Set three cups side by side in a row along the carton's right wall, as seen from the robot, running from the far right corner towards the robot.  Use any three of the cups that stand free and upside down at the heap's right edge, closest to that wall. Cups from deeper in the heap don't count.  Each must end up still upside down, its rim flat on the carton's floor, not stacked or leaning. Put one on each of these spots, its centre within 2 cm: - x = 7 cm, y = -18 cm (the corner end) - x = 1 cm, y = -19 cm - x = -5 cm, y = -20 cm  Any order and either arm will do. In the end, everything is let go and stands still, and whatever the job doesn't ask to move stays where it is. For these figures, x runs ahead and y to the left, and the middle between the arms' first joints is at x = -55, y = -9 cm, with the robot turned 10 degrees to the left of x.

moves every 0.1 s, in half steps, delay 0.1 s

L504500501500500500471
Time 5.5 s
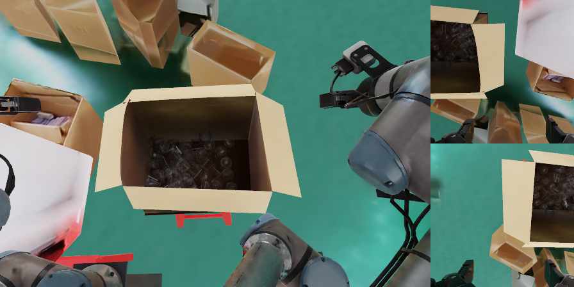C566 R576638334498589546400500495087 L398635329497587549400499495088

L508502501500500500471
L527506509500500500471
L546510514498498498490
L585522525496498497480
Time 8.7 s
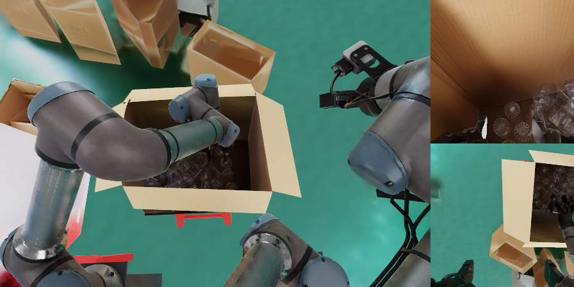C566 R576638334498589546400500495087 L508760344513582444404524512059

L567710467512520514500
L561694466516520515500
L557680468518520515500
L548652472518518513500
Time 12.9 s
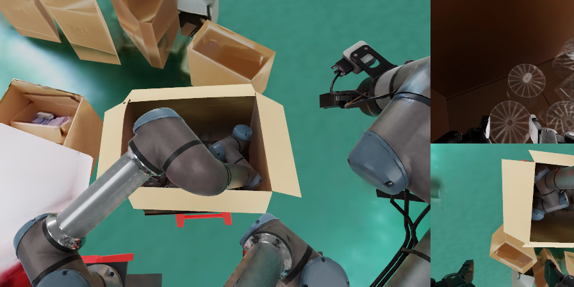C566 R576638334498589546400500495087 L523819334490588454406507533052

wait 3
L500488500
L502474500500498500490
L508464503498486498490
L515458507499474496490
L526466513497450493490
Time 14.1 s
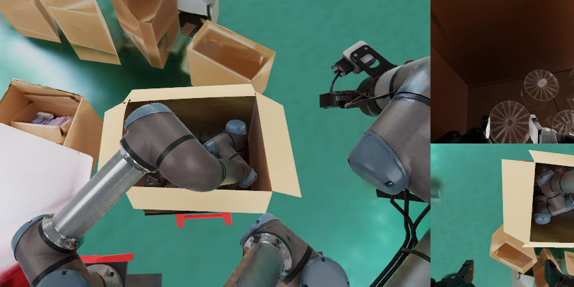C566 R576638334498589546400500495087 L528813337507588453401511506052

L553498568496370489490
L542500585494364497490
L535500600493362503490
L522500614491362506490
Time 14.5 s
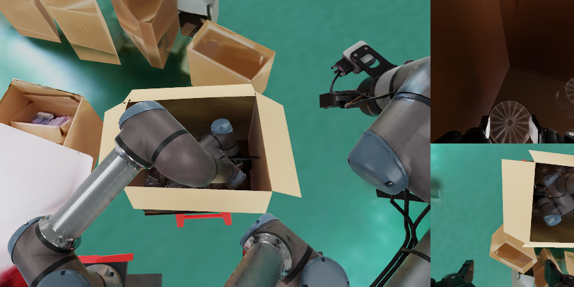C566 R576638334498589546400500495087 L535812345533587463412515456052

L511500622488364510490
L501502628488364510490
L497502631486366510490
L497504630491368506490
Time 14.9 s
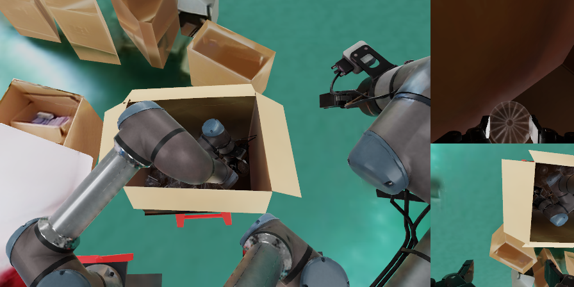C566 R576638334498589546400500495087 L537812359545587482449509414052

L497504628493370505490
L499506618496376501490
L503506610498384500490
L505508594500398498490
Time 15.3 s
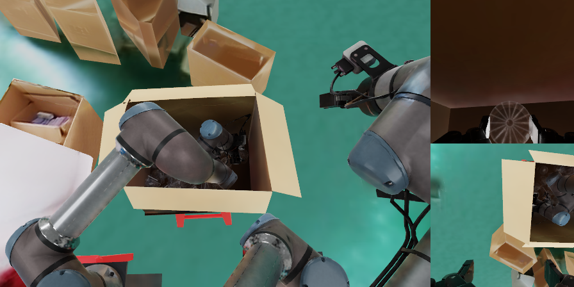C566 R576638334498589546400500495087 L537812376546589508507505400052

L506512582502410498490
L505524564502430498490
L504536547502446500490
L501540531502466500490
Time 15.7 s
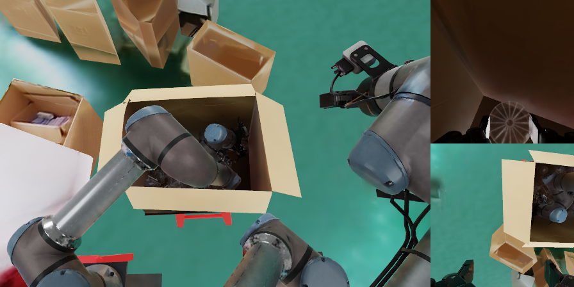C566 R576638334498589546400500495087 L537813385541588522538506408052

L501540516502480500490
L499532508502490500490
L499522504
L500516500
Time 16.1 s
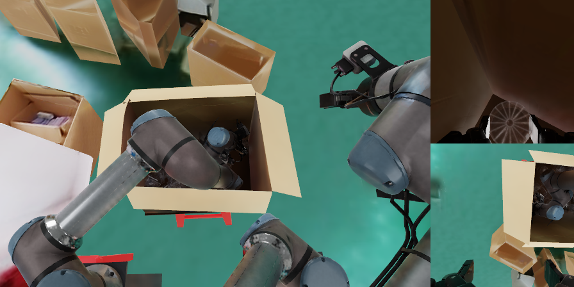C566 R576638334498589546400500495087 L537817387538588528548506413052

L500510500
L500508500
L498506500
L498504500
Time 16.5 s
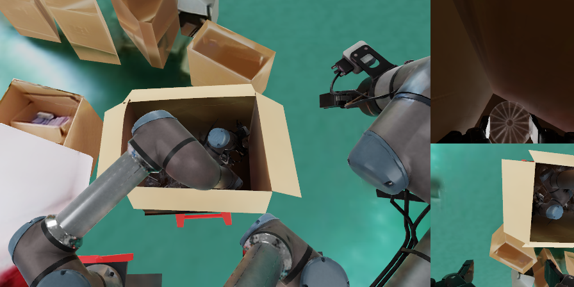C566 R576638334498589546400500495087 L538818388538588528549507413052

hold
hold
hold
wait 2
L500500500500500500514
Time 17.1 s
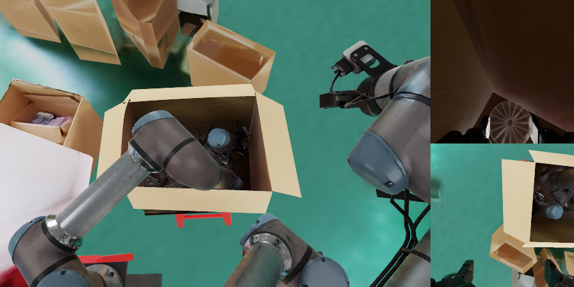C566 R576638334498589546400500495087 L537819387538588528549507413052

L500500500500500500511
L500500500500500500511
L500500500500500500511
L500500500500500500511
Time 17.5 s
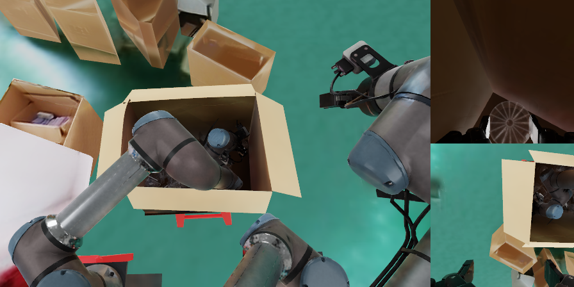C566 R576638334498589546400500495087 L537819387538588528549507413058

hold
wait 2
L500486498
L502470498
L501450496
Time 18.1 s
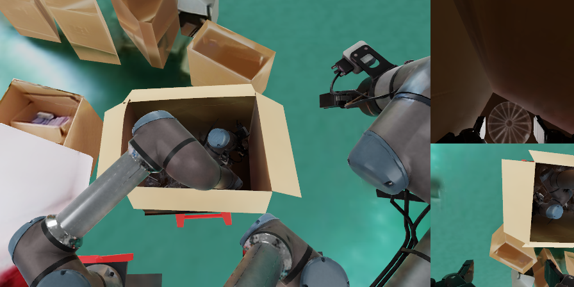C566 R576638334498589546400500495087 L537819387538588528549507413063

L503430496498502500500
L496440477496514499500
L491454460492528499500
L480472431488550498500
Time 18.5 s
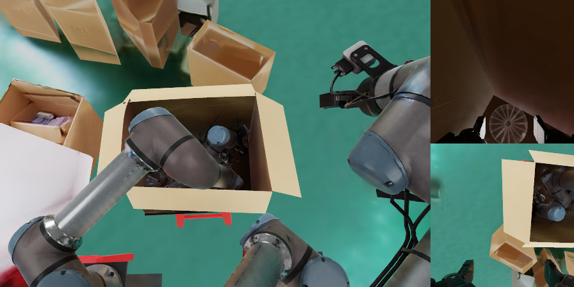C566 R576638334498589546400500495087 L537813386538588527547506412063

L468486409484568497500
L454490392485588495500
L442490380485600495500
L433490374487606494500
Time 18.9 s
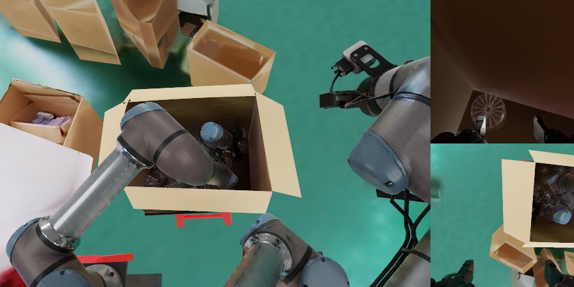C566 R576638334498589546400500495087 L534811377544589511523501403063

L428490369489608492500
L433490376491600492500
L437492385491592492500
L450494408493572495500
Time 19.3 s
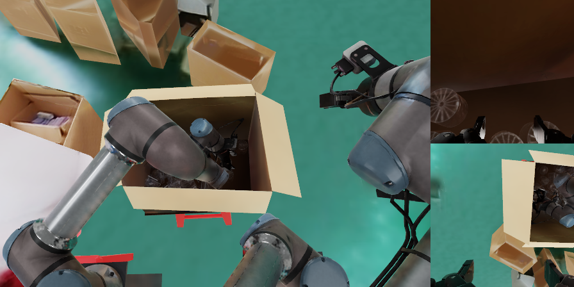C566 R576638334498589546400500495087 L525810361545588487479496402063

L460498428495556495500
L474498453496536497500
L485498473498522498500
L493496484498512500500
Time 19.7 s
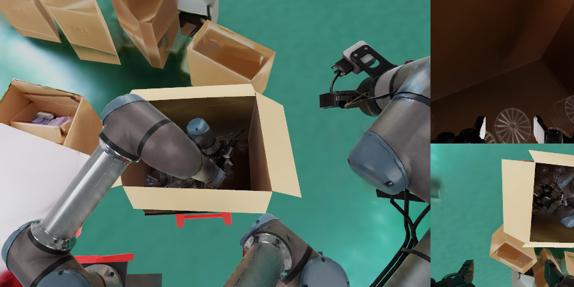C566 R576638334498589546400500495087 L520810352541587473455494411063

L497496493
L500496498
L500496500
L502496500
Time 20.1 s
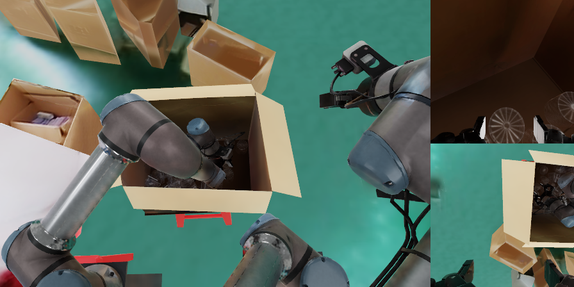C566 R576638334498589546400500495087 L519810350540587471452493413063

L502496502
L502498502
hold
hold
